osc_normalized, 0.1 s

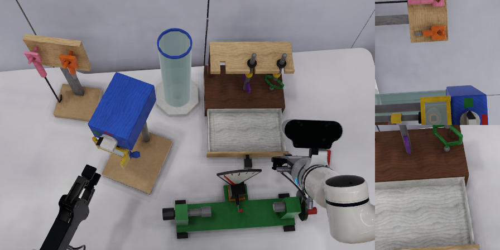R 393 -210 75, 50 -3 -87, -9 -100 -1, 0. L 333 178 256, 89 -46 0, 0 0 100, 29. Camera 133 33 914, 39 -4 -92, -9 -100 0

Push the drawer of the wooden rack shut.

[0.030, 0.010, -0.075, -0.006, 0.033, -0.003, 1.00, 0.000, 0.000, 0.000, 0.000, 0.000, 0.000, -0.10]
